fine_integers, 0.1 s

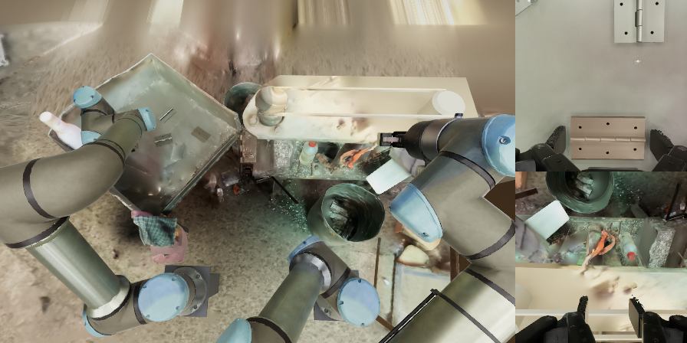R 375 -311 907, 49 1 -87, -1 100 0, 45. L 572 560 476, 0 0 -100, -96 -28 0, 88. Camera 77 0 1461, 35 2 -94, 2 -100 -1
37489,-31064,90688,-132,26244,65,4545,57158,55952,47630,25112,-18822,44,8760

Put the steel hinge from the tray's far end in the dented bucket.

37489,-31063,90688,-132,26244,66,4500,57252,55991,47826,25130,-18855,82,8321
